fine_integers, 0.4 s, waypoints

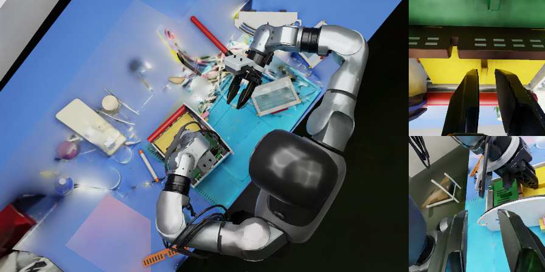R 214 -111 189, -8 94 -32, 86 -10 -51, 26. L 292 22 63, 36 -7 -93, 22 97 2, 15. Camera 130 154 1206, 10 -15 -98, -84 -55 0
21380,-11100,18856,-16604,-10110,-6220,2565,29230,2248,6340,3151,27480,-346,1532

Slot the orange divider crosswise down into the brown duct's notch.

21441,-11060,18865,-16641,-10101,-6243,2562,28895,2029,7940,3073,27314,-564,1540
